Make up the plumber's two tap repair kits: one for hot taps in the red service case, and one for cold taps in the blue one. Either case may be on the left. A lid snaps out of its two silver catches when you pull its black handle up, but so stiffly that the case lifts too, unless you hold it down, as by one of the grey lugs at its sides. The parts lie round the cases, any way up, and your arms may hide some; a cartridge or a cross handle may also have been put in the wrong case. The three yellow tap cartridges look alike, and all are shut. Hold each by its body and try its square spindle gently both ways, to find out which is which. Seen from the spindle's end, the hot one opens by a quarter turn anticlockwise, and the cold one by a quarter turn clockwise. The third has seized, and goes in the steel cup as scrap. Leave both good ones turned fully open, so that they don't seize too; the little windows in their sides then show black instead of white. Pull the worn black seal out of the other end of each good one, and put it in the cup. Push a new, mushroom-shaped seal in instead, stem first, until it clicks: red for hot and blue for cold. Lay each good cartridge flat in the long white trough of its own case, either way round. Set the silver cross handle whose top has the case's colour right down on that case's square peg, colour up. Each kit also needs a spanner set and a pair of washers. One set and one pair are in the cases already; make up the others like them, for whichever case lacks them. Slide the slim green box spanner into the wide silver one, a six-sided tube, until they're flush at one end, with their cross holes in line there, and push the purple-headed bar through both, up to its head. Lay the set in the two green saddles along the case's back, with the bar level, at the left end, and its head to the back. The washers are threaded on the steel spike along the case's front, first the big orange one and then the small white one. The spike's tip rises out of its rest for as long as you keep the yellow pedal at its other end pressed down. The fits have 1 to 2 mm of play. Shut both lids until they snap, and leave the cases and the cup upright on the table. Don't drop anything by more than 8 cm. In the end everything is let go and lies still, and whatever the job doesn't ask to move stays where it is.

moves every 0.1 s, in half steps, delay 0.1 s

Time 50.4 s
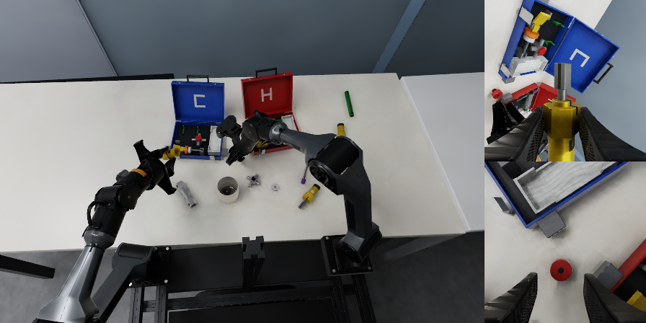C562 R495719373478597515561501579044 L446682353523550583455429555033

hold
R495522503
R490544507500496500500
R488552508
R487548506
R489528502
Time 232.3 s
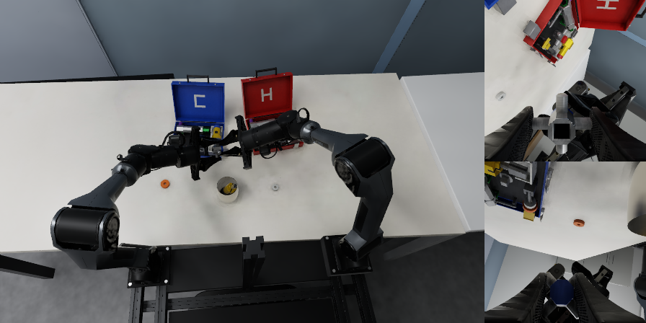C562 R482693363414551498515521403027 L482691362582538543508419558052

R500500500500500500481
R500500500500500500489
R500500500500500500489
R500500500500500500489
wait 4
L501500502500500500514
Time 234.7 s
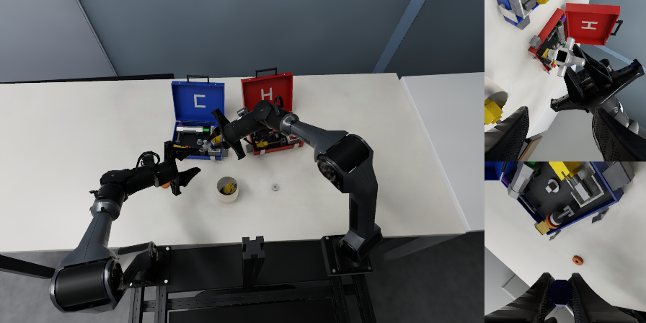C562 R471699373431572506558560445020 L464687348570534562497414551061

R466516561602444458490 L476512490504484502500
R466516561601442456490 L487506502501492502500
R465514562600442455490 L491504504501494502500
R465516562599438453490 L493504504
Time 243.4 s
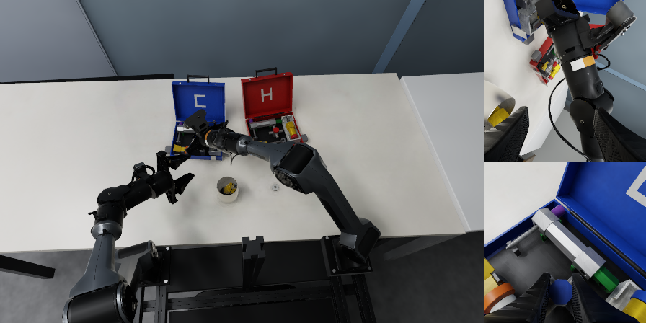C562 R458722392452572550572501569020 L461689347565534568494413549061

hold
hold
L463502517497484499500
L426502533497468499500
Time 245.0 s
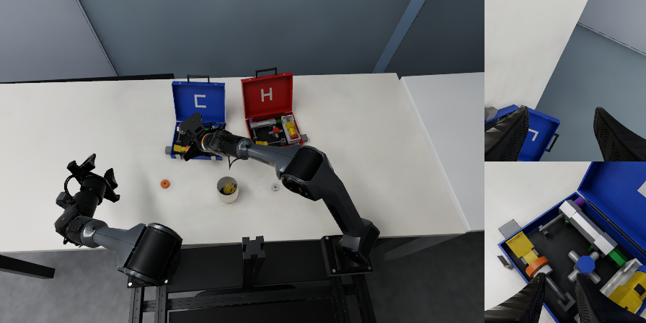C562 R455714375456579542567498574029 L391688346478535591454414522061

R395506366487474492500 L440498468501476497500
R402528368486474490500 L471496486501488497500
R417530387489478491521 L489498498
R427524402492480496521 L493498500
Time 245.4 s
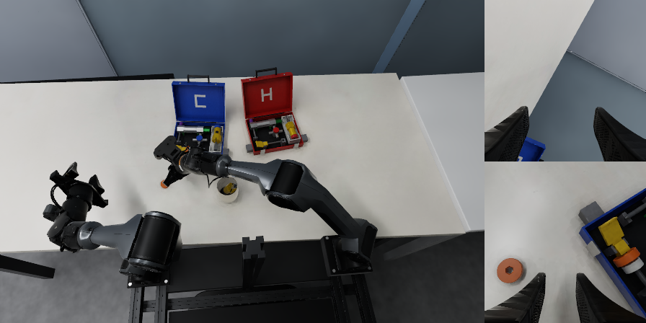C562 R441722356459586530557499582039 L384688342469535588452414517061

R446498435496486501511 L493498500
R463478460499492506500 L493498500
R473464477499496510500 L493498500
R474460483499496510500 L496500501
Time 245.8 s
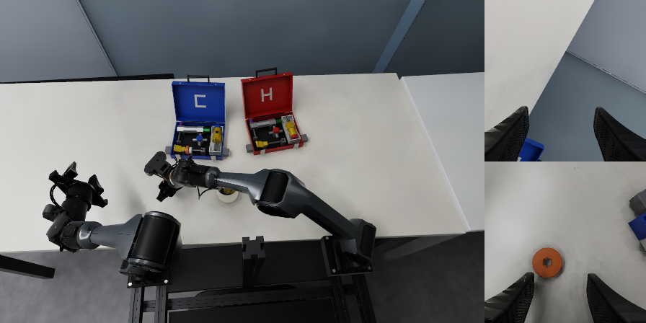C562 R438727350461589526554499584050 L384688342469535588451414516061

R474460483499496510500
R474460483502496511500
R478466486501496509500
R486472490502498506500
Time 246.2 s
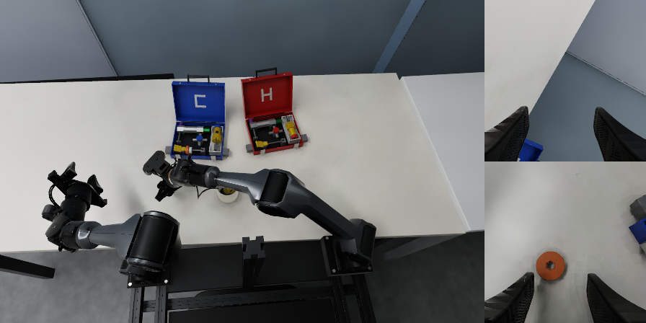C562 R437725349460588526553500585050 L383688342468535588451414516061

R488476493502498506500
R493484497
R497492499
hold
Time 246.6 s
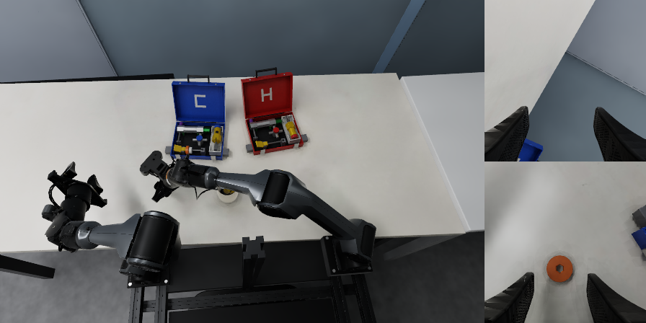C562 R435722348457587526552500585050 L383688342468535588451414516061

hold
hold
R488520508
R478540515
R475550517
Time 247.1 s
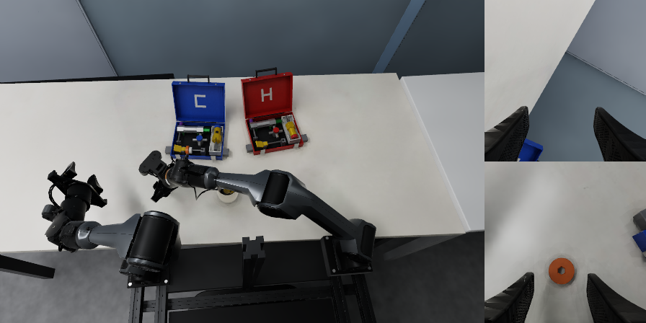C562 R433722348456586526552501585050 L383688342468535588451414516061

R482560517
R495546513
R504530509
R508520509
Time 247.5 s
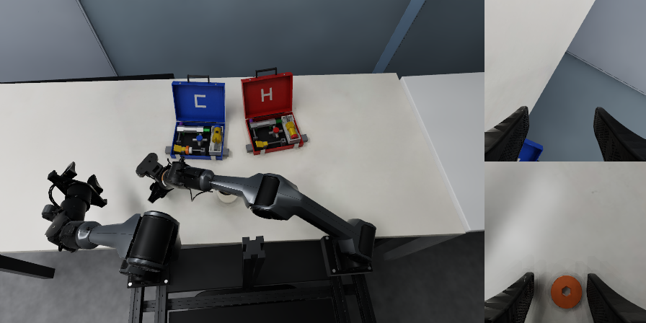C562 R430728349455586526551501586050 L383688342468535588451414516061

R507516507
R507516507499502496486
R509518506499502496486
R509518506498502494493
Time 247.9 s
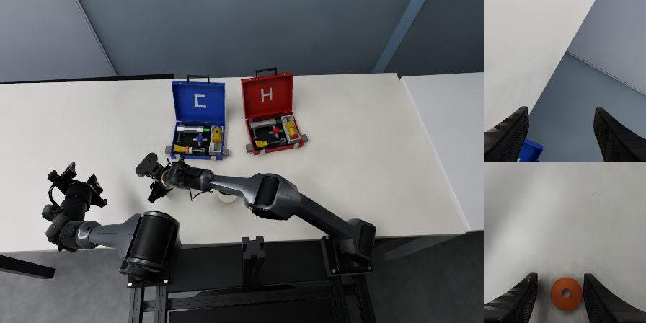C562 R429728350455586526551501586037 L383688342468535588451414516061

R509514506
R507508503
hold
R500498500500500500480
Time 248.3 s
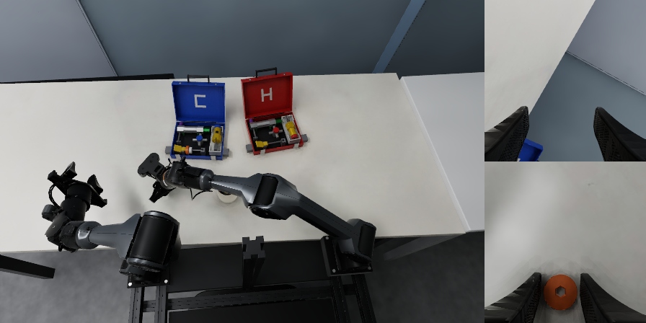C562 R431730350457587526552500585037 L383688342468535588451414516061

R499498498500500500480
R499498498500500500488
R499498498500500500489
R499498498501500502489
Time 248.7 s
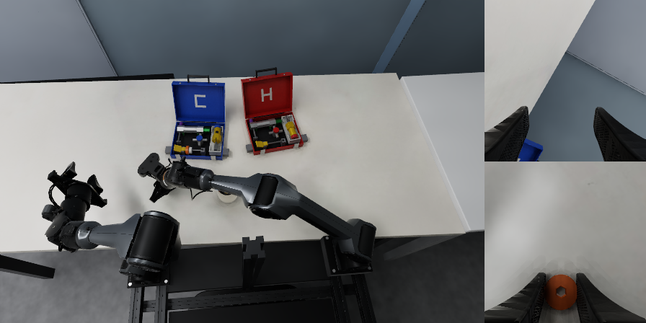C562 R431730350458587526552500585029 L383688342468535588451414516061

hold
hold
hold
hold
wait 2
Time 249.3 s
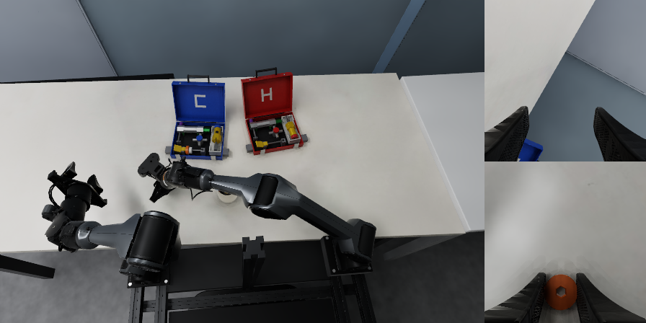C562 R431730350457587526552500585029 L383688342468535588451414516061

hold
R502478499
R502454499
R541438514490512499490 L541508514496516505460
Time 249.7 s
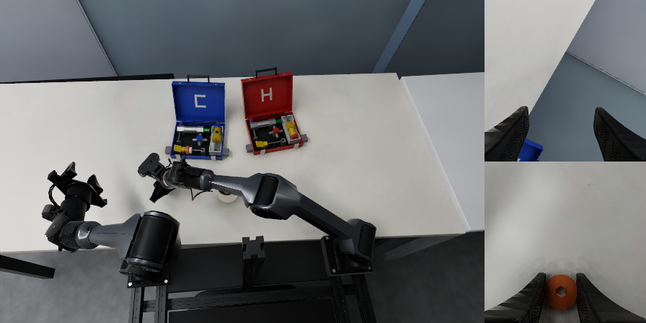C562 R431729350457587526552500585029 L383688342468535588451414516061

R577428528479524502490 L582516529490532509460
R612434545472538502490 L626530543482552512460
R630448557468546502490 L649538547477566516474
R637460560469550504490 L658540545475576517489
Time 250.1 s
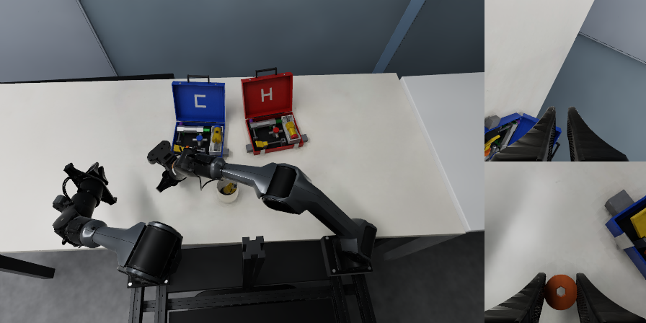C562 R446718356462589523565509575029 L399691349489540591461414533000

R636466558470550506490 L659540543473582518500
R632468556472552509490 L656538542472586523500
R631468554473554511490 L652534543475588527500
R631470554476558514490 L647536543478586532500
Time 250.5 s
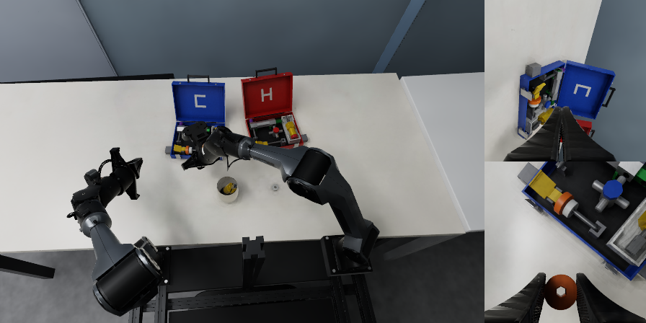C562 R469713365466592520583520552029 L427696357528553580494418557000

R632472556477560516490 L646536544482586534500
R633476558478562517490 L646534544489582537500
R633478558478564517490 L646532544495578539500
R633480558481566518490 L644532545504570538500
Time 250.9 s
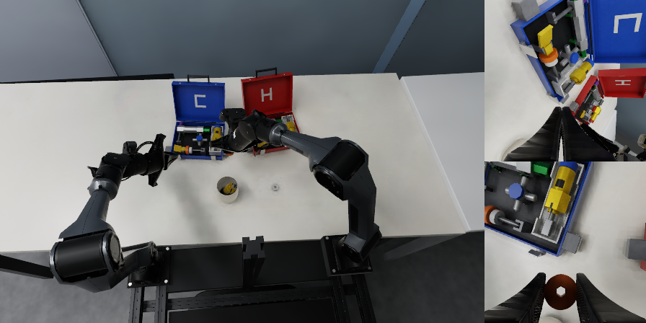C562 R492709374467592520594530517029 L452702364551567554537426556000

R633482558482570519490 L644532545508566538500
R634486559484572523490 L643530548515560533500
R634490559485574524490 L643528548520556533500
R628496558485572524490 L642526549523550528500
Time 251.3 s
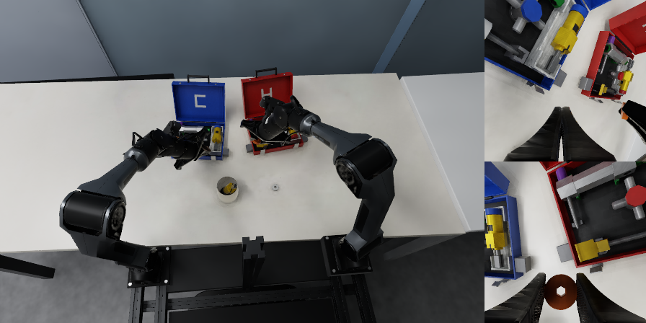C562 R515707383467591525589539477029 L477708372555575537567434533000

R622500555486572526490 L643524551526546524500
R581512542487556521490 L643522551529540519500
R542524527490540517490 L644520553529536514500
R513520513493522512490 L625516546527528511500
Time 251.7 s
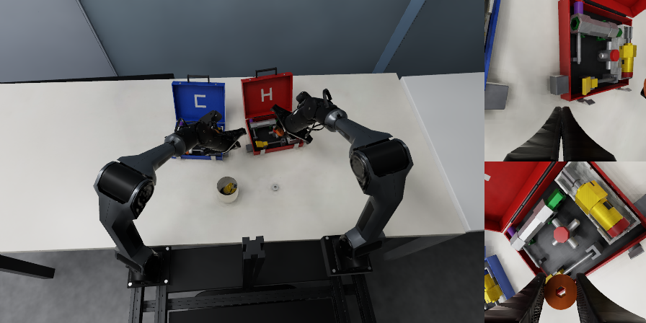C562 R531707391467589531572545447029 L502714380555576533580440506000

R503518505494510506490 L607512541523522506500
R502514503495506503490 L563504525517514503500
R502510503 L529498514511506502500
R502510503 L507494507506502501500
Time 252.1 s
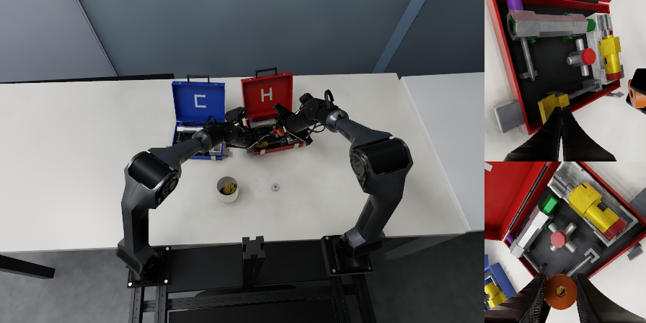C562 R531709391466589531569546444029 L515717385557575534581442494000

R502508503 L502492506
R502506503 L502490503
R501504504 L501492502
R499500503 L501494502
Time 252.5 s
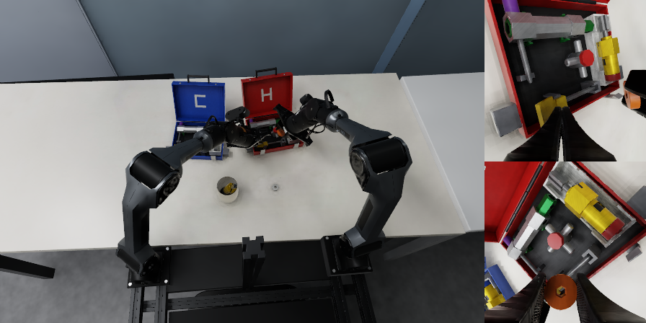C562 R532710391466589530568545442029 L515717385556575534581442493000

L501492502
R499496503 L501494502
R499496503 L501494502
R499496503 L501494502
L500494500
L500496500
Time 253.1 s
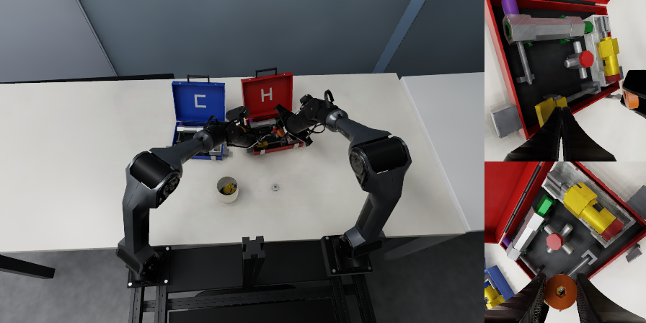C562 R532710391466589530568546442029 L515716385556575535581442493000

hold
hold
hold
hold
hold
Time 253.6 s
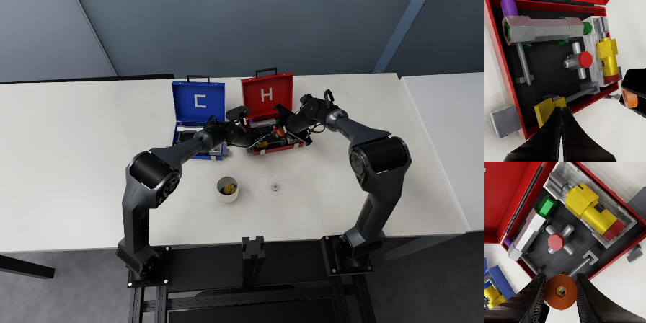C562 R532710391466589530568546442029 L515716386557575535581442492000

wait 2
L504512502
L508524502501502502500
L499534503
L490544499
L483552497
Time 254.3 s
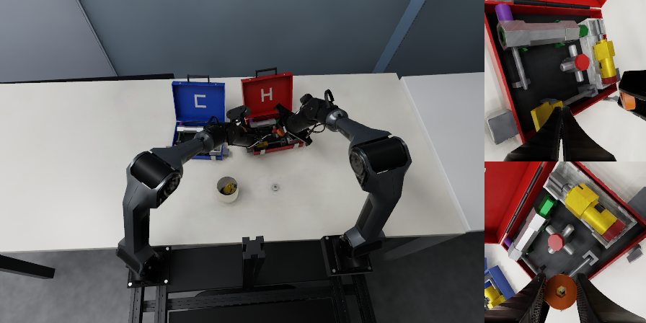C562 R532710391466589530568546442029 L516717386557573536581442489000

L481558496
L483556500
L486554500
L488542501
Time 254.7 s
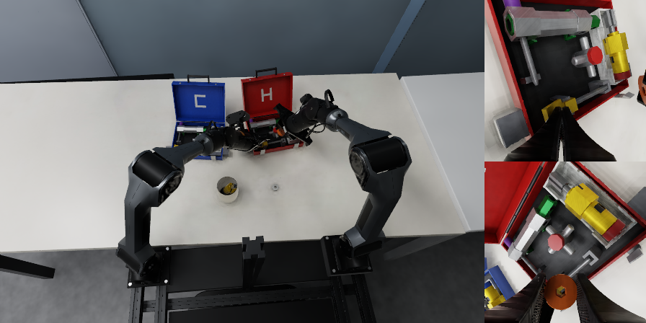C562 R532710391466589530568546442029 L515722385558573536581442488000

L490536499494496502500
L489530498494496502500
L489528498494498502500
L491528497495498503500
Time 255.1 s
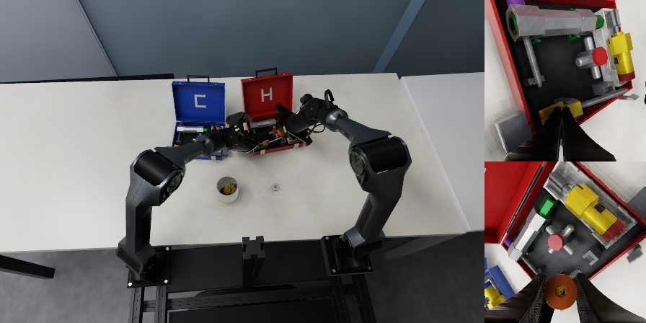C562 R532710391466589530568546442029 L515723386558573536580441489000

L491528497495498503500
L491524497495498503500
L493516497
L496508498
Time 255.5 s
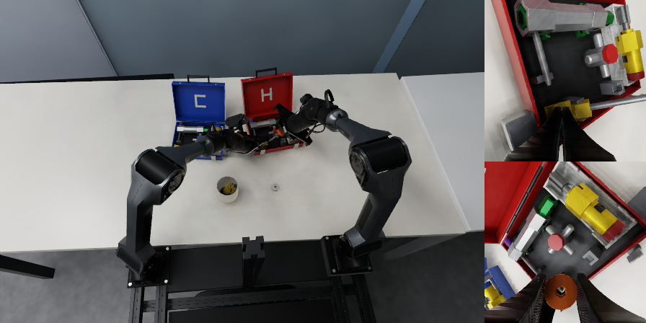C562 R532710391466589530568546442029 L514726386557574536581442490000

L499504498
hold
L499504498
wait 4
R496502498499498503490
R493506497
R495506496
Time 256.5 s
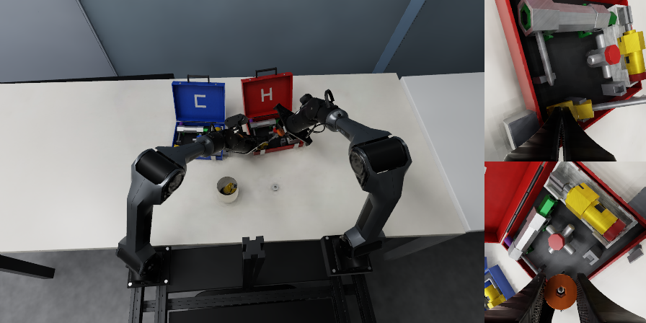C562 R531710391465589530568547443029 L514726386557574536581442491000

R498506497
R498510497
R495512496
R492516496
R492518496
R489518495
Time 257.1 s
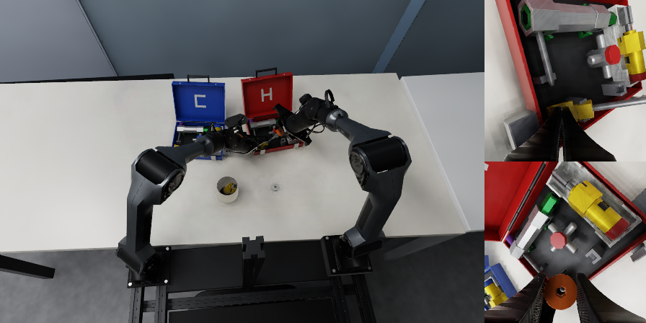C562 R531710391464588530568547443029 L514726386557574536581442491000

R489518495
R492516496
R494516494
R497514495
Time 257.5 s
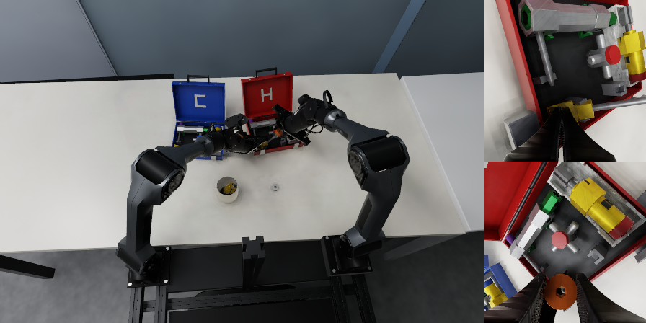C562 R530711391464588530568547444029 L514726386557574536581442491000

R497514495
R498514494
R497514495
R498512494
R498512494
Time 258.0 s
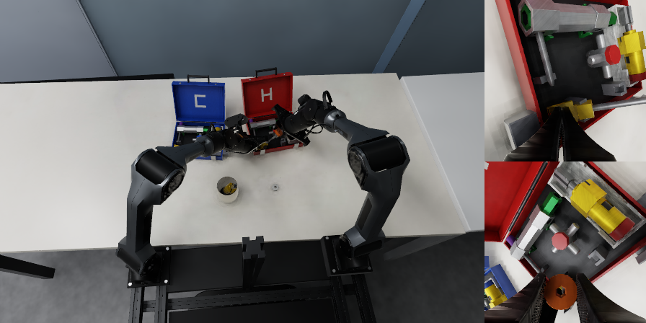C562 R530711392464588531567548443029 L514726386557574536581442491000

R498510494
R497510492
R497508492
R497508492
R497508492
R497508492
R497508492
R497508492
R497508492
R497508492
R497508492
R497508492
R500504493
R502500492
R503500491
R506498491
R506498491
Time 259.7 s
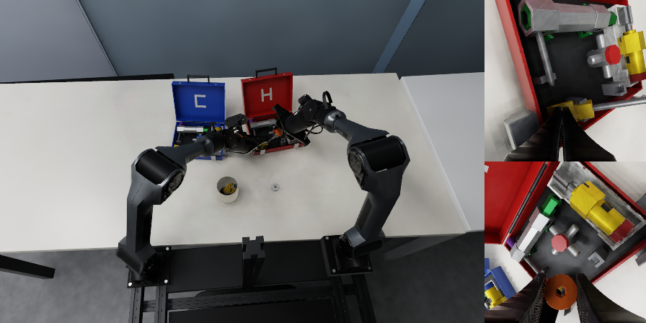C562 R530711392464588532567548443029 L514726386557574536581442491000

R504498492
R506498494
R506498494
R506496494
R506496494
R503496493
R502496496
R500494500
